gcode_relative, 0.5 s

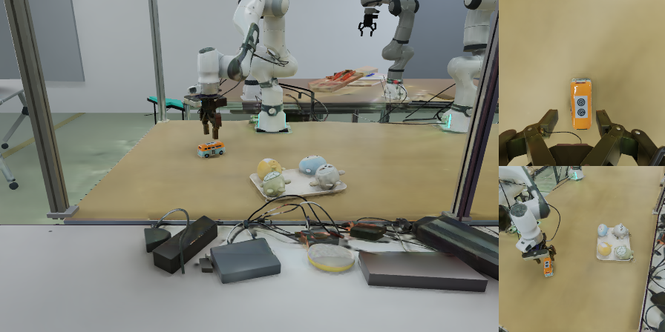R 428 -290 89, 0 1 -100, -82 -57 0, 65. Camera 1964 -117 550, -93 0 -36, 0 100 0

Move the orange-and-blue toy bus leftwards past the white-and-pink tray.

G91 G1 X-0.5 Y-1.5 Z-42.2 A-0.3 B0.0 C0.6 S64.6
